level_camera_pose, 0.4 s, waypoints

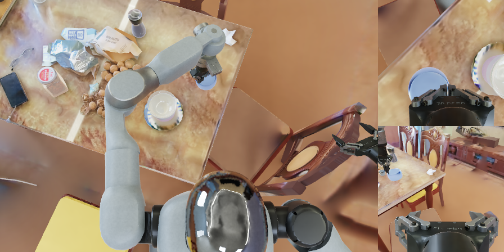R 521 1037 325, -31 58 76, 92 -1 39, 102. L 36 1217 581, -8 100 -3, -89 -8 -45, 4. Camera 1337, 0 95 31, 100 0 0
R630759331469558576592499539102 L509804395492600497411492455004

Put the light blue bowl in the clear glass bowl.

L477792377489599494412487455000
